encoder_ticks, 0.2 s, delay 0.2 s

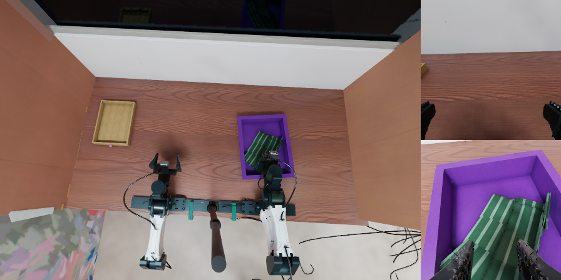R joints 3 38 23 -17 3 5, 268 -254 160, 85 -3 -53, -6 -100 -4, 38. L joints -3 1 1 -7 0 0, 241 246 174, 99 -3 -13, -3 -100 -3, 96. Camera 73 19 1164, 26 1 -97, 4 -100 0
2080,2477,2305,1851,2087,2105,38,2013,2063,2059,1965,2048,2052,96

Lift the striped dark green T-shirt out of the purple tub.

2057,2723,2562,1657,2096,2200,38,2013,2063,2059,1965,2048,2052,96
